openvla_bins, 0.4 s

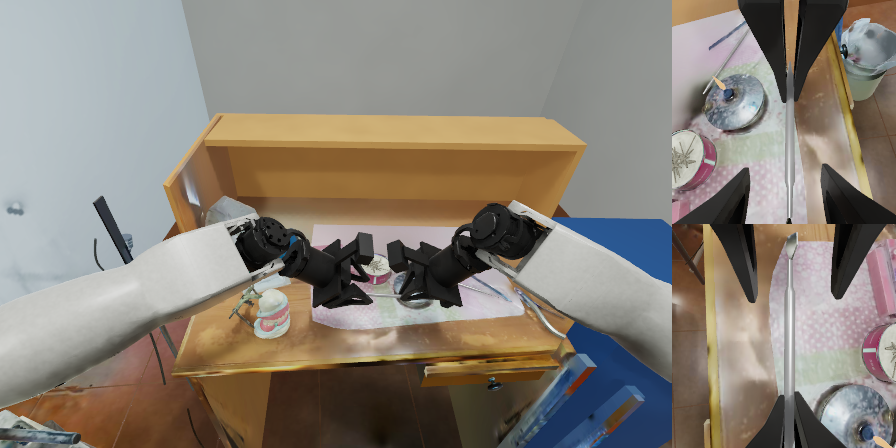R 127 128 601, -51 55 66, 2 -76 65, 6. L 51 117 595, 77 42 49, 0 76 -65, 44. Base. Camera 577, 0 -79 -61

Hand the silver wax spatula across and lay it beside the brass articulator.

123 126 126 128 128 128 0 130 128 128 130 129 129 125 128 128 128
